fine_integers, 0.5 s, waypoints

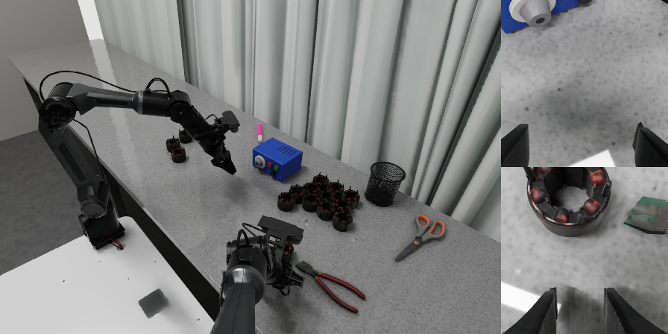R 198 -183 27, 44 18 -88, 37 -93 0, 28. L 326 130 103, 45 -21 -87, -41 -91 1, 61. Camera -119 -447 626, 54 59 -60, 74 -68 1
19779,-18298,2663,-29075,-5514,-7293,2820,32557,12960,10334,28659,-6080,7557,6149

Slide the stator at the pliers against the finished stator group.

21335,-17308,3000,-28749,-5937,-7798,2783,37492,28440,10023,30261,-950,7969,6184
